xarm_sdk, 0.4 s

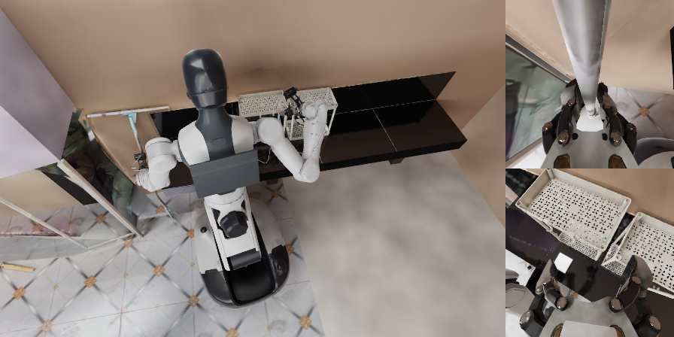R 249 -459 346, 76 28 -58, 35 -94 0, 120. L 454 468 -93, 83 8 -55, 2 -99 -12, 21. Camera -772 68 1480, 52 -16 -84, -31 -95 -1
right.set_servo_cartesian([249.3, -458.9, 346.4, -179.7, -54.5, 20.0])
right.set_gripper_position(850)
left.set_servo_cartesian([454.1, 468.0, -92.6, -168.0, -55.6, -8.7])
left.set_gripper_position(148)

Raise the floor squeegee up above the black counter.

left.set_servo_cartesian([431.4, 464.2, -65.8, -168.1, -55.5, -8.8])
left.set_gripper_position(0)
